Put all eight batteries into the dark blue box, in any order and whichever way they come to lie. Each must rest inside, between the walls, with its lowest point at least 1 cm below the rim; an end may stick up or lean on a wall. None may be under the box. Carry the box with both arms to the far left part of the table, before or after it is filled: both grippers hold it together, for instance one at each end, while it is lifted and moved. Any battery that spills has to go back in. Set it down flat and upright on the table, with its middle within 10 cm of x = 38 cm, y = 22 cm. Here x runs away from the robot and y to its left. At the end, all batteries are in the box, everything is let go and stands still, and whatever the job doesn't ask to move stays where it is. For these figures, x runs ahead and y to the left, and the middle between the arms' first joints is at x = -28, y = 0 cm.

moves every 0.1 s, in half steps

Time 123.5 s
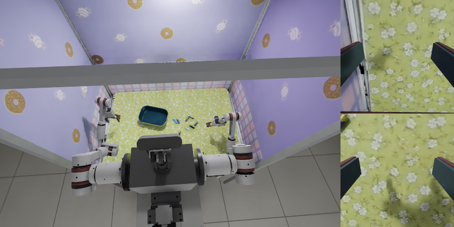C560 R584802400498596527600500508079e605791325 L383799407502600502600498506078e380778343

R479504511496512502460
R461516515488524503460
R426524531482542505462
R403528541476558506481
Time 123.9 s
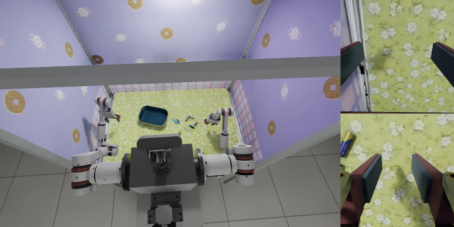C560 R578805405502598521599501488036e595790333 L383799407502600502600498506078e380778343

R395530543475560508500
R401532539475560508500
R426532527478548506500
R447530516484534505500
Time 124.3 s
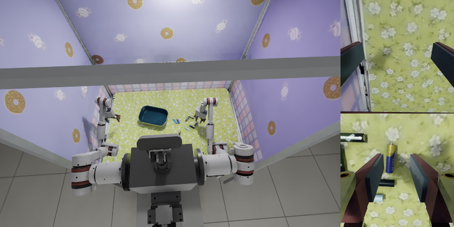C560 R556811415501600504583501445032e571785345 L383799407502600502600498506078e380778343

R474520502490518503500
R492508493496504502500
R501506492
R501508492
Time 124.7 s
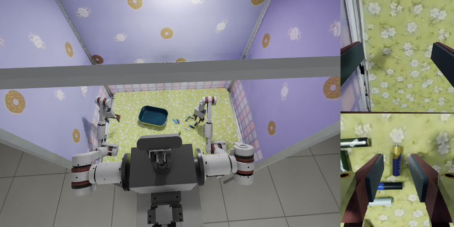C560 R555812416501600503580501441032e569784346 L383799407502600502600498506078e380778343

R501508492
R501506492
R500504494
R500504496
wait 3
R494514494
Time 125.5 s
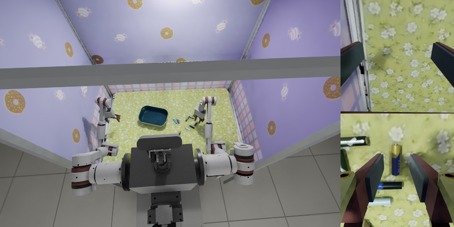C560 R555813415501600502580500440032e569784346 L383799407502600502600498506078e380778343

R489528489500502500500
R491536491
R496536496498502500500
R498526496
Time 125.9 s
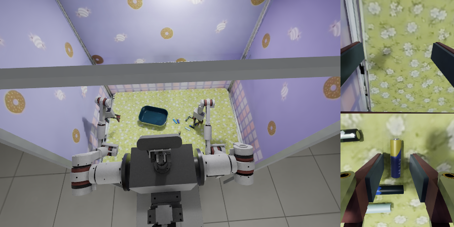C560 R554819414501600501579500439032e568786342 L383799407502600502600498506078e380778343

R500520498
R500510500
hold
hold
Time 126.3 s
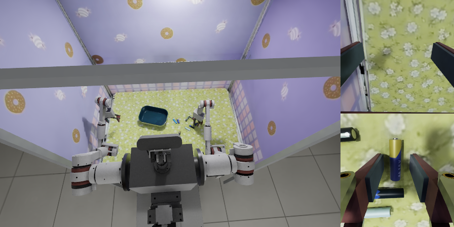C560 R554822413501600500579500439032e568787341 L383799407502600502600498506078e380778343

hold
R500500500500500500494
R500500500500500500494
R500500500500500500487
R500500500500500500487
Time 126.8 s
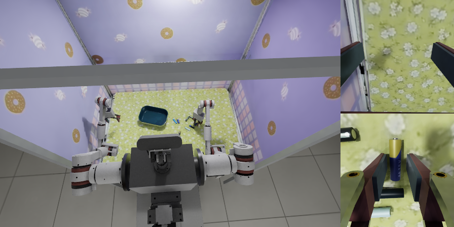C560 R554822413501600500579500439021e568786341 L383799407502600502600498506078e380778343

R500500500500500500487
R500500500500500500490
R496476500500500500492
R492450501500500500495
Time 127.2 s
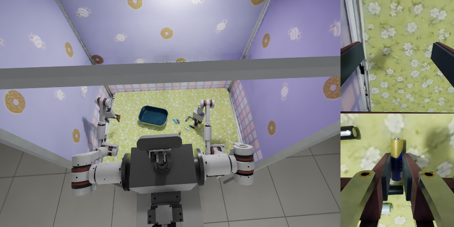C560 R553819413501600500579499439013e566785342 L383799407502600502600498506078e380778343

R453436511502500500495
R415434514502500502504
R389446516504500504500
R378460520e444466530
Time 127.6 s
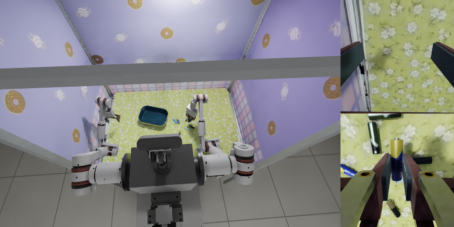C560 R536807416499600501578501438013e556779349 L383799407502600502600498506078e380778343

R375468517504498502500e450466529
R378472520
R375478517504498504500
R373478517504498504500
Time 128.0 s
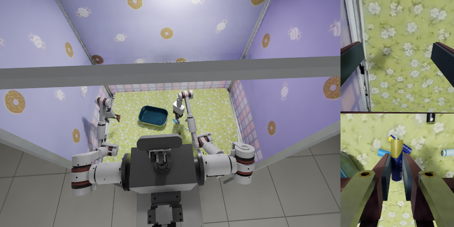C560 R510802420497600504578505438013e544771354 L383799407502600502600498506078e380778343

R373484515504498504500e460458527
R371490515504498504500e470458532
R384510518504498502500
R385524516
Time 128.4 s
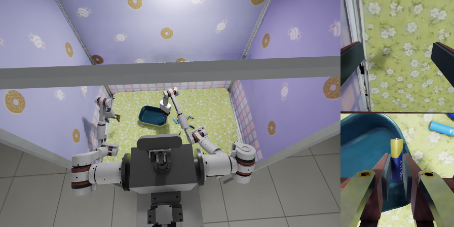C560 R483803424494600507578509438013e536763358 L383799407502600502600498506078e380778343

R419554506502500502500
R454578503e514512501
R482576497e532520508
R504558502502498498500
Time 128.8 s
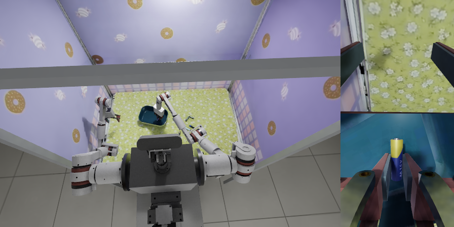C560 R473816425493599508579511439013e535763358 L383799407502600502600498506078e380778343

R502530500
R500510496
hold
hold
hold
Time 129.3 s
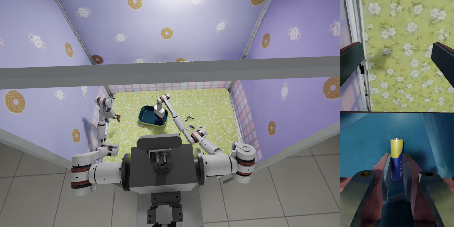C560 R474819424493599508579510439013e536764357 L383799407502600502600498506078e380778343

R500500500500500500520
R500498500500500500520
R502468500500492500516
R502438500500484498500e517480539
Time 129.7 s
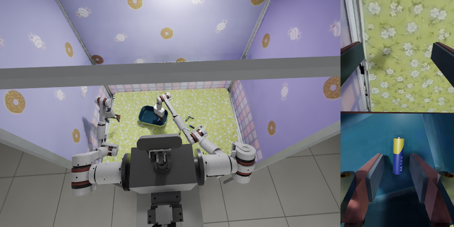C560 R473814424492599508582511443031e537763359 L383799407502600502600498506078e380778343

R530414506500462498500e538478557
R563404512502442494500
R601442515502432494500
R629480515502424496500
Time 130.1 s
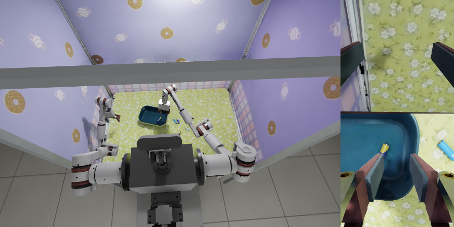C560 R488799425492600505599508487031e549761369 L383799407502600502600498506078e380778343

R647508516500420494500
R645520516501416492500
R643528514501416492500
R643530514501418492500
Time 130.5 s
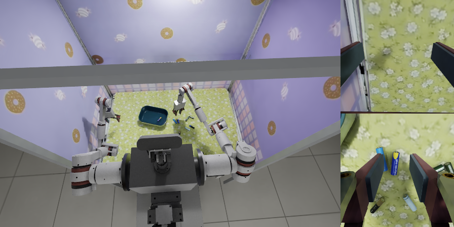C560 R517803428496600502586503550031e575765373 L383799407502600502600498506078e380778343

R640532512500428494500
R636534511500434494500
R602538509500452494500
R570538505500468496500e548514479
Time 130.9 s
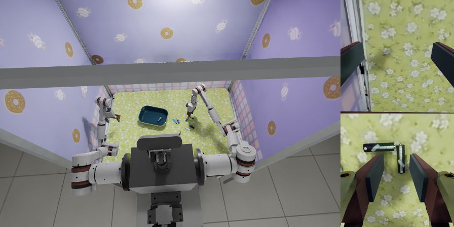C560 R543811430501600501557499582031e595766372 L383799407502600502600498506078e380778343

R534522500500484498500e517512485
R508508499
hold
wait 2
R502514504
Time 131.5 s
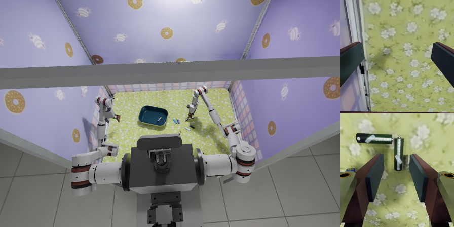C560 R544813430501600500553499585031e597768371 L383799407502600502600498506078e380778343

R504530506
R504534502
R504532500498498500500
R502524500
